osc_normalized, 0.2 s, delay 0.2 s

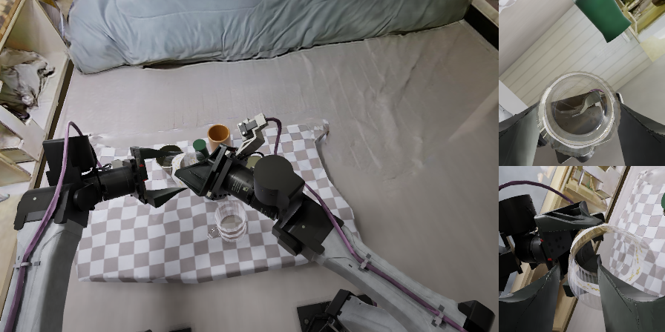R 306 64 317, 68 73 -5, 36 -39 -85, 38. L 330 89 285, 35 -85 -40, 76 0 65, 70. Camera 57 -17 755, 48 -8 -87, -16 -99 0

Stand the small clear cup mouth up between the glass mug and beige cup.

[-0.003, 0.001, 0.000, 0.004, -0.005, 0.000, 0.12, 0.000, 0.000, 0.000, 0.001, -0.008, 0.000, 0.33]
